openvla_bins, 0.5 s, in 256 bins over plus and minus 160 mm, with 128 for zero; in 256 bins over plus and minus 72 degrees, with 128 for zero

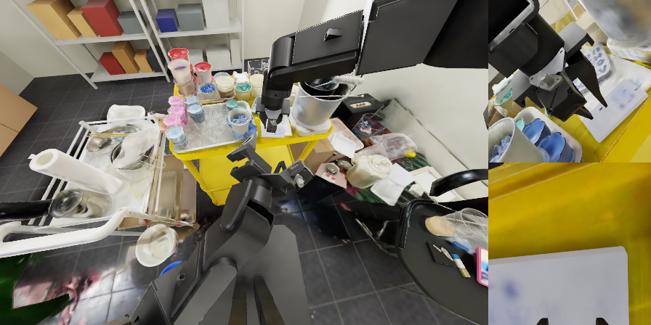R 89 -131 510, 1 49 87, -99 -12 8, 21. L 54 -24 329, 31 -75 59, 71 59 38, 99. Base. Camera 408, 0 -48 -88

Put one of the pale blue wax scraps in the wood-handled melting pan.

128 130 133 129 128 128 54 128 128 128 128 128 128 253 128 128 128
